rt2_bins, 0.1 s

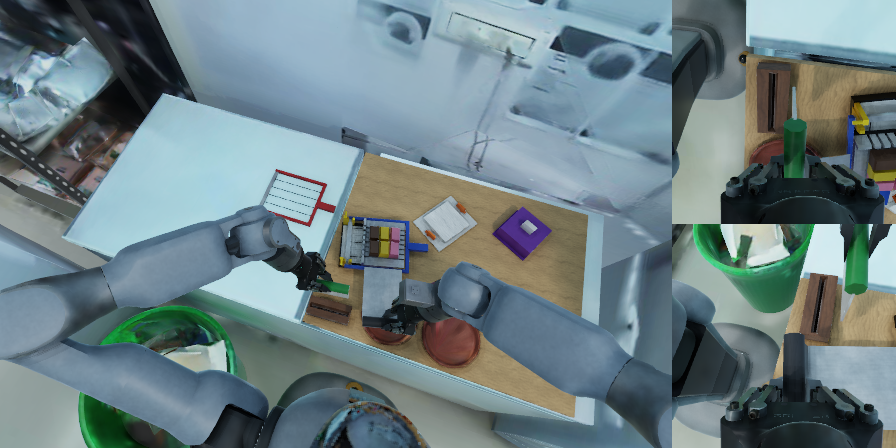R 289 -4 142, -17 36 -92, 97 24 -9, 24. L 325 150 172, 4 -47 -88, 99 11 -1, 22. Camera 104 57 1068, 39 14 -91, 33 -95 0

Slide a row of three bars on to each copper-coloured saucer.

0 130 128 128 128 127 128 255 138 124 132 126 129 131 255
